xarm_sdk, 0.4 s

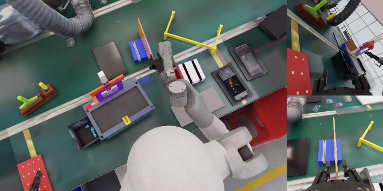R 465 -188 177, 87 -11 -48, -12 -99 0, 26. L 223 454 83, 79 -60 -7, -26 -44 86, 49. Camera 90 43 1037, 26 -12 -96, -42 -91 0
right.set_servo_cartesian([464.8, -188.0, 176.7, 179.7, -61.2, -6.7])
right.set_gripper_position(309)
left.set_servo_cartesian([223.1, 454.0, 82.8, 94.4, -30.3, 50.5])
left.set_gripper_position(590)

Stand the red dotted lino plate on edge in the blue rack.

right.set_servo_cartesian([464.7, -187.9, 176.8, 179.8, -61.3, -6.7])
right.set_gripper_position(317)
left.set_servo_cartesian([171.5, 488.5, 103.8, 90.5, -28.3, 64.3])
left.set_gripper_position(601)
